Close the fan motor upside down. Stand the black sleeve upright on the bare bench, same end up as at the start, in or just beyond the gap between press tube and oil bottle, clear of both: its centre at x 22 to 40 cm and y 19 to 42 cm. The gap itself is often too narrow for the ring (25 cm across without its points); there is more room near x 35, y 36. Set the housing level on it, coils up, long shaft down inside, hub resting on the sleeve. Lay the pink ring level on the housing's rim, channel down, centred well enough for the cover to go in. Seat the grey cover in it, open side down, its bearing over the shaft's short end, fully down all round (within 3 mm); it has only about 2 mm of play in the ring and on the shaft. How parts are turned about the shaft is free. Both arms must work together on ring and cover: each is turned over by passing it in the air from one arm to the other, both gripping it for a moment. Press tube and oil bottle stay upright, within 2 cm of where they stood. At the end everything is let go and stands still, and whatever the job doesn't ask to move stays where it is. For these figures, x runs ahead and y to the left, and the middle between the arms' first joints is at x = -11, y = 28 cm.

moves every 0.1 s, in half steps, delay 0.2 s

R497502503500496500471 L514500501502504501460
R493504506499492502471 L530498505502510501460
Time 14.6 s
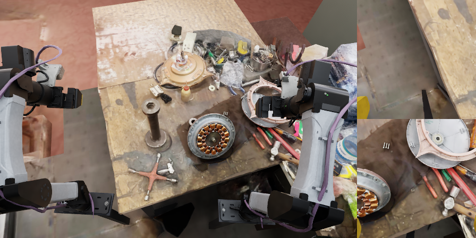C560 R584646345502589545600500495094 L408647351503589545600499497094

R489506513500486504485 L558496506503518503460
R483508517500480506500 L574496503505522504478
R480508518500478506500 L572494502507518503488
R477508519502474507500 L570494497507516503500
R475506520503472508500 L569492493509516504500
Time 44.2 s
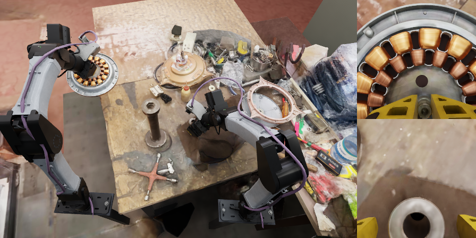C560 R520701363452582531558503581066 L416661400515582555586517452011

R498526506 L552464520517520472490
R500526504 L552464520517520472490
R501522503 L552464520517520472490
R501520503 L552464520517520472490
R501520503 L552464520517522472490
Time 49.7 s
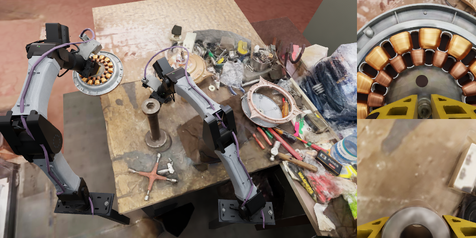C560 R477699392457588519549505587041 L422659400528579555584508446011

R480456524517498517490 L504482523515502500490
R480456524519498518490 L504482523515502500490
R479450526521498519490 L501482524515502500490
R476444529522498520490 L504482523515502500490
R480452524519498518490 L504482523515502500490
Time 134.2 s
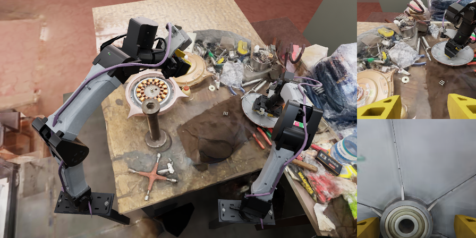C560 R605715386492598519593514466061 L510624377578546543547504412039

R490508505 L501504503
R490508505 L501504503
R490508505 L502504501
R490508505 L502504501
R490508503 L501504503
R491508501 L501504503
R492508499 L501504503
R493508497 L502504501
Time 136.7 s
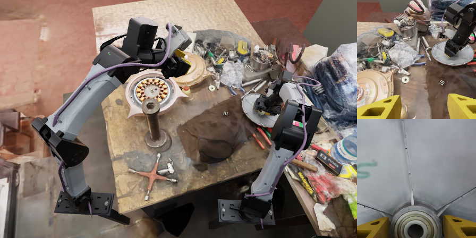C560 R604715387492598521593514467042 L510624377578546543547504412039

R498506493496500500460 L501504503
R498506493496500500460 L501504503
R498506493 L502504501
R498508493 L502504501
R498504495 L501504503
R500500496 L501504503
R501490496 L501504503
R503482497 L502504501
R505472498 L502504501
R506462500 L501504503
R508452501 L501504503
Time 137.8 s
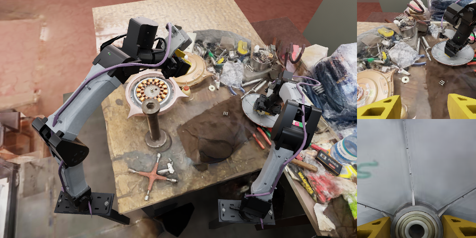C560 R604715387492598520593514467041 L510624377578546543547504412039

R511442504 L501504503
R511428511507500498490 L502504501
R511416517512500496490 L502504501
R503400520517500494490 L502504501
R496382520523498492490 L501504503
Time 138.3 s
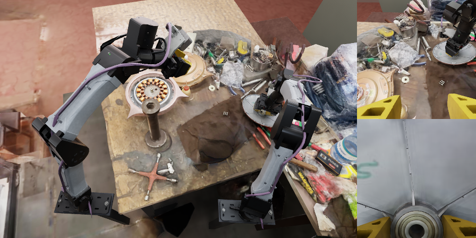C560 R604712385491599514593513466041 L510624377578546543547504412039

R486358520529498492490 L501504503
R481334521534498490490 L502504501
R489346523534500490490 L501504503
R488346519536500490490 L501504503
R486350514536502490490 L501504503
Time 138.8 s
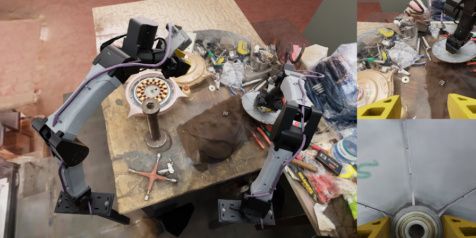C560 R601703385492598516594513468041 L510624377578546543547504412039

R479348509536502490490 L501504503
R474342507540500490490 L501504503
R471354514542496486490
R472372521543494483490
R471398536545492479490
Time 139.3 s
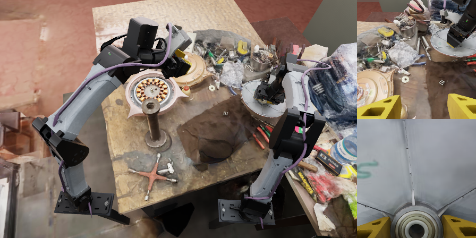C560 R596687386495596527595513470041 L510625377578546543547504412039

R471414551550492477490
R471412562555490474490
R473402569560490472490
R473386573567492472490
R472374573571492472490
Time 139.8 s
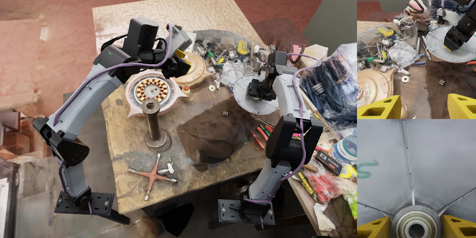C560 R586683388501593538598508480041 L510625377577546543547503412039

R468366571572492475490
R467360569574492475490
R484368558566496481490
R481362553567496481490
R476356551569498482490
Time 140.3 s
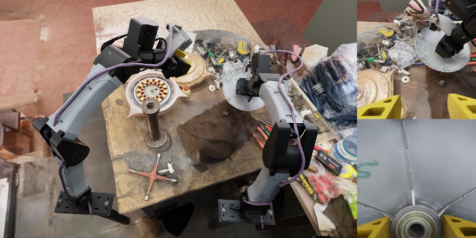C560 R576681395507583556599500489041 L510625377578546543547504412039

R484360545564498484490
R472350545568496486490
R490356541562500490490
R482350536566500490490
R489354534561500492490
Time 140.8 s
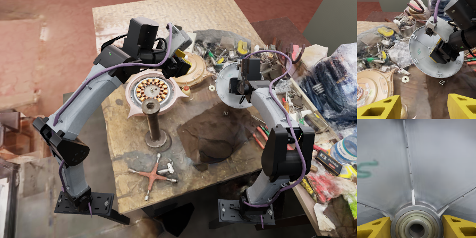C560 R569678398509573568600494493041 L510625377577546543547504412039

R476346529568500492490
R486350529562502494490
R496354526555502496490
R509358527550504498490
R495350524560504496490
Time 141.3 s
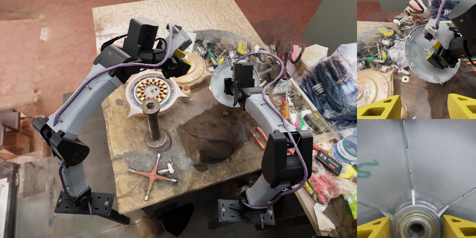C560 R564675398509564576599491495041 L510625377577546543547504412039

R494352521557502497490
R495354519555502498490
R502356522549502500490
R492346516560504500490
R490352513558504499490
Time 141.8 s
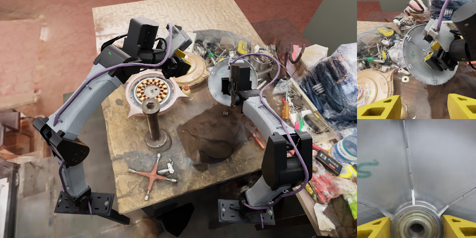C560 R561673399510559580599490496041 L510625377577546543547504412039

R493354512556502500490
R503354519551504501490
R493344512561504503490
R494348510558504501490
R496352511555502502490
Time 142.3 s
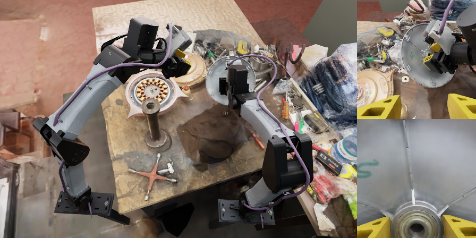C560 R558671398510554584599489496041 L510625377577546543547504412039

R504352517551504503490
R512358518550506504490
R494346504559504504490
R493348502559504504490
R495350502556504505490
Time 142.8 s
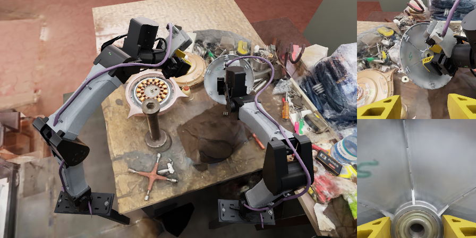C560 R556669398509549587599488496041 L510625377577546543547504412039

R505350510552504505490
R512354513549506506490
R496344500560506506490
R494346500558504506490
R496348500555504507490
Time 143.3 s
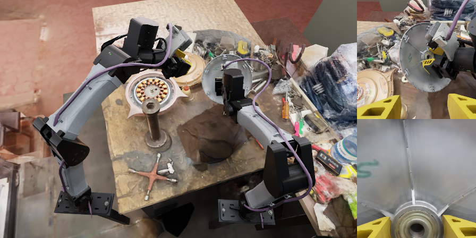C560 R554667397509544589599488496041 L510625377577546543547504412039

R506350507551504507490
R514354508548506508490
R497344490558506510490
R497346490558506510490
R498348493557506509490
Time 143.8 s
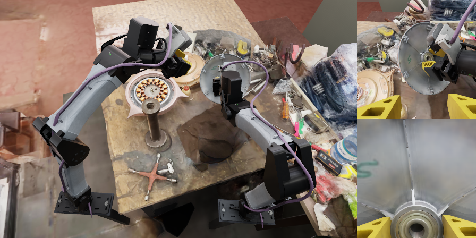C560 R551666396508540591599488497041 L510625377577546543547504412039

R507348503552506510490
R515354506550506509490
R498346488558506510490
R497348486558504512490
R500350489556504511490
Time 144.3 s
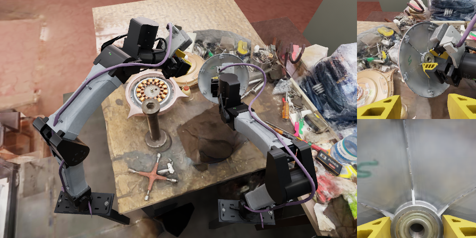C560 R549664395508534594599488496041 L510625377577546543547504412039

R508350497551506512490
R514354501549508511490
R503346482557506514490
R501348481557504514490
R502352484552504514490
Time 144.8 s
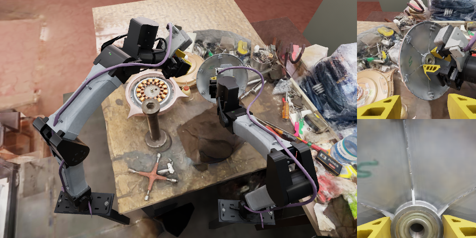C560 R547662393508529595599488496041 L510625377577546543547504412039

R509352493551506513490
R514356497548506515490
R503350482554506515490
R503354482554504515490
R505356483552504514490
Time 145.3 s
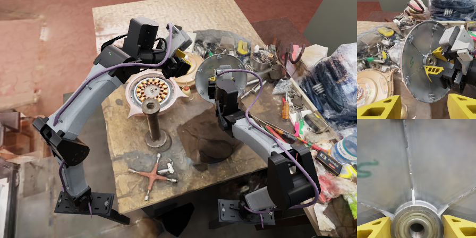C560 R546660392507525597599489496041 L510625377577546543547504412039

R513356490548506515490
R510354485552506516490
R508356484550506515490
R504352474554504517490
R506354479552504516490
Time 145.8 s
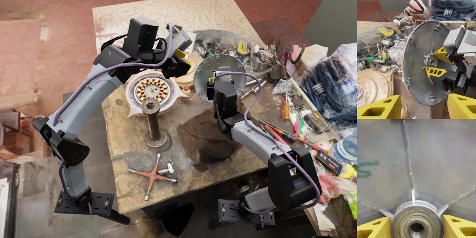C560 R544659390506521598599490496041 L510625377577546543547504412039

R507352472553506519490
R511356478551506518490
R510356474553506519490
R511358472553506519490
R509358471553506519490
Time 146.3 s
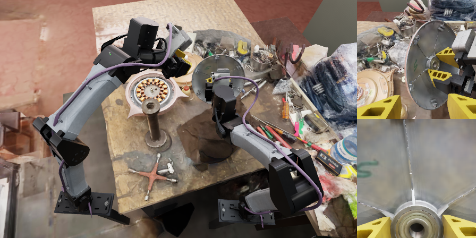C560 R542656388506515599600492496041 L510625377577546543547504412039

R510358474550504520490
R513358473550504520490
R514360471550506520490
R512362468550506520490
R511364472548504519490
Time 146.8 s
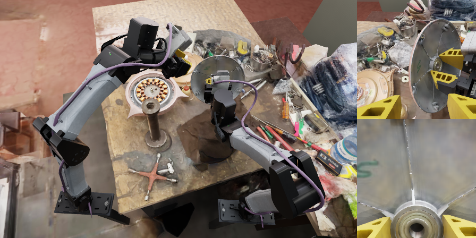C560 R541655386505510599600493495041 L510625377577546543547504412039

R516368476546504520490
R519370479544506519490
R518372481542506519490
R518374481540504518490
R515376482540504518490
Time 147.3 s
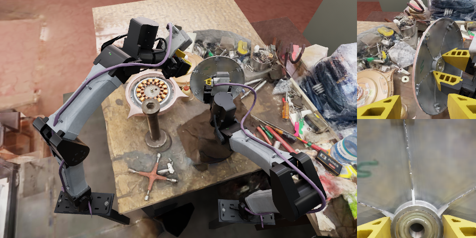C560 R540653384506506600600495495041 L510625377577546543547504412039

R515376482540504518490
R515378482540504518490
R515376482540504518490
R515378482540504518490
R515378482540504518490
R515376482540504518490
R515378482540504518490
R515378482540504518490
R515378482540504518490
R515378482540502518490
R515376482540502518490
R513384484539502515490
R511396487535502514490
R511406489532502512490
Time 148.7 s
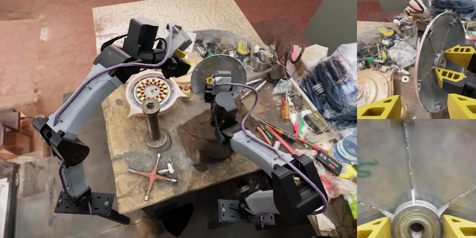C560 R541650383506503600600496494041 L510625377577546543547504412039

R511408489530502512490
R511408489529502514490
R511408489529502514490
R511408489529502514490
R511408489529502514490
R511410489529502514490
R510414491529502514490
R509424495526502510490
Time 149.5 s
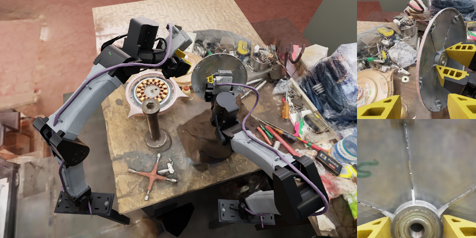C560 R541648382506501600600497494041 L510625377577546543547504412039

R505440498520502508490
R505446498519502507490
R504448500517502507490
R503448499517502507490
R503448499517500507490
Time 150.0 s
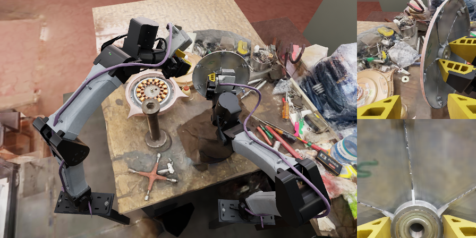C560 R542644382507496600600500493041 L510625377577546543547504412039

R503450499517500507490
R503450499517500507490
R503450499517500507490
R503450499517500507490
R503450499517500507490
R503450499517500507490
R501454498515500506490
R501464498511500504490
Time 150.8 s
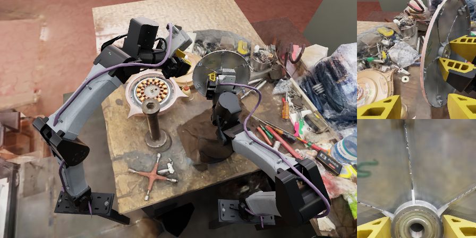C560 R542643382508495600600500492041 L510625377577546543547504412039

R501480498507500503490
R501494498
hold
hold
R502504501
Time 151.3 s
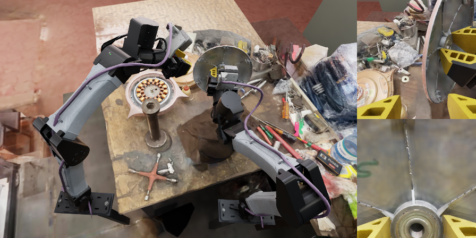C560 R542637382508488599600504493041 L510625377577546543547504412039

R500504500
R500504500
R500502500 L512506507
R500500500 L524512516
L532518521
L535522520
L528516515
L523506511
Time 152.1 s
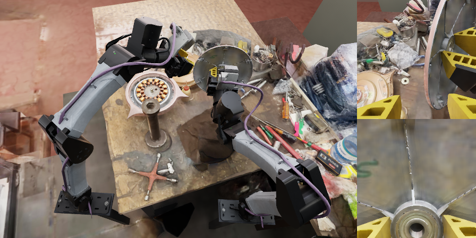C560 R542637382508488599600504493041 L513627379578547542546503412039

L520498510
L520496510
L522498511
R500506500 L522504511
R499506502 L518504509
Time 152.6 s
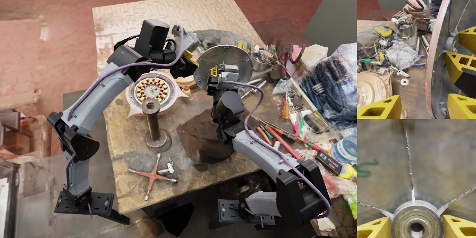C560 R542636381508488599600504493041 L517629381577547542546504411039

R499506502 L514502508
R500504500 L512498507
L509496504
L509496504
L507496503
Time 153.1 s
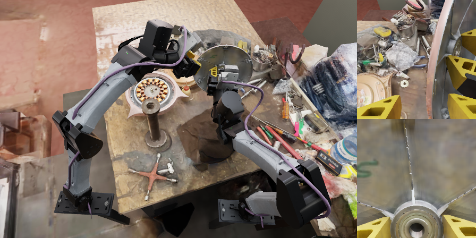C560 R542636382508488599600504493041 L518631382577548542546504411039

L507496503
L507496503
L507498503
L507498503
L507498503
L507498503
L507498503
L507498503
L507500503
L507500503
L507500503
L506500502
L506500502
L506500502
L506500502
L506500502
L506498502
L504498501
hold
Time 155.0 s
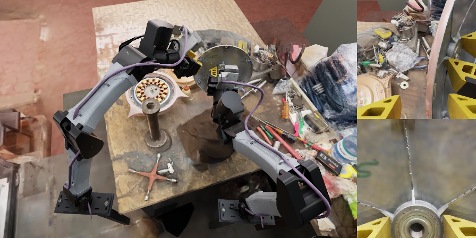C560 R542637382508488599600504493041 L519630382577547543546504411039

hold
hold
L500498500502500501460
L500500500502500501460
L500500500500500500482
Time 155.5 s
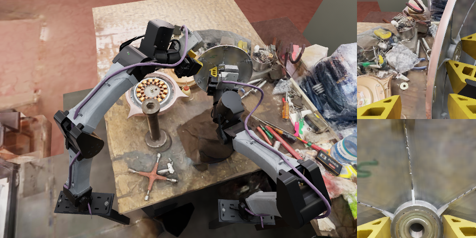C560 R542637382508488599600504493041 L520630382578546543547504412028

L496500505502500501494
L496500505502500501494
L499500504502500501494
L499500504
L499500504
L497500503
L496498505
L499500504
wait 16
R499502502502500501521
R499502502502500501521
R499500502502500501519
R499518504493500497500 L499482497
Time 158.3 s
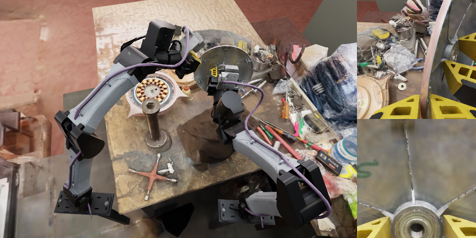C560 R543635381509487599600505492051 L520631382577548542546504411007

R495530507487500495500 L502460490504502489494
R494536509486500492500 L505452487505502487494
R494536509486500492500 L505452487505504487494
R494538509484500492500 L505452487505502487494
R492534486484500492500 L505452487505502487494
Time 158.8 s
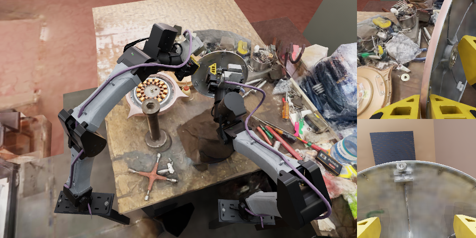C560 R543632380509481598599508492060 L519636383574552542547505412007

R491530462484500492500 L504452489505502487494
R488528442482498491500 L487446501518506488494
R491534434479500488500 L471440514529510488494
R491548451473496481500 L451436526540512490494
R486564469467490474500 L438418527550516487494
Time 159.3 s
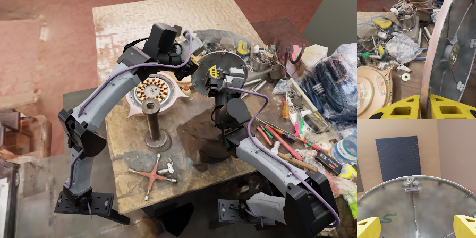C560 R542627372506477597599511496060 L519637384574553543546507412007

R479582488461480468500 L437390518560520485494
R469594496456468464500 L443370508567524483494
R461604495453460462500 L449366497571526483494
R461610491449456465500 L452374492570526485494
R454612491447452466500 L449388487569526488494
